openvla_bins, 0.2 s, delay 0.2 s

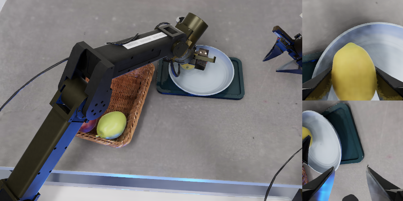R 326 -98 762, -45 30 84, 77 60 19, 43. L 118 -129 894, 28 2 96, 93 25 -28, 52. Camera 720, 0 -54 -84

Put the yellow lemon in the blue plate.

128 128 128 128 128 128 132 128 128 128 128 129 128 200
